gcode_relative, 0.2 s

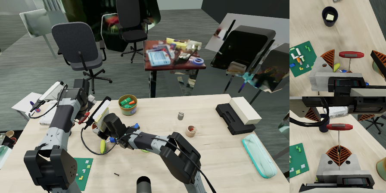R 380 238 171, 52 76 -39, 85 -51 15, 4. L 413 309 221, 34 34 -88, 86 -49 14, 107. Camera -69 -7 831, 70 -3 -71, -6 -100 -1

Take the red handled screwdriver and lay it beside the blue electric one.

T1 G91 G1 X1.1 Y-24.2 Z-1.0 A-0.6 B1.7 C-2.4 S0.0
T2 G91 G1 X-0.6 Y14.0 Z9.9 A0.0 B-0.1 C0.0 S108.3
